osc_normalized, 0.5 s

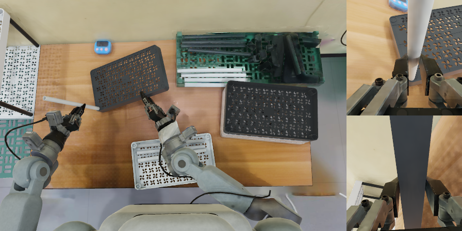R 460 109 96, 85 51 -13, 8 -37 -92, 31. L 416 335 107, 82 -31 -48, -9 -90 43, 13. Camera 154 3 1104, 22 0 -98, -1 -100 0

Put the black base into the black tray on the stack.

[-0.001, 0.004, -0.005, 0.000, 0.004, 0.000, 1.00, 0.012, -0.015, 0.089, 0.115, 0.034, 0.008, 1.00]
